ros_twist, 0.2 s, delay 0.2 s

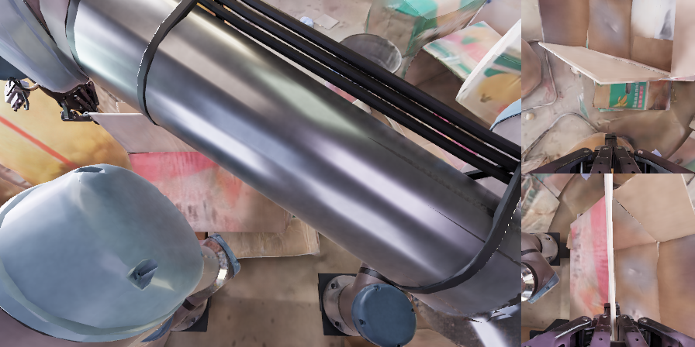R 369 141 590, -12 -5 -99, 99 -2 -12, 5. L 440 451 493, -2 3 -100, -100 -3 2, 0. Camera 75 0 941, 43 2 -90, 2 -100 -2

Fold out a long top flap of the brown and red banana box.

right_twist: {linear: {x: -0.015, y: 0.043, z: -0.034}, angular: {x: -0.03, y: 0.00, z: 0.01}}
right_gripper: {position: 0.000}
left_twist: {linear: {x: 0.000, y: 0.000, z: 0.000}, angular: {x: 0.00, y: 0.00, z: 0.00}}
left_gripper: {position: 0.000}
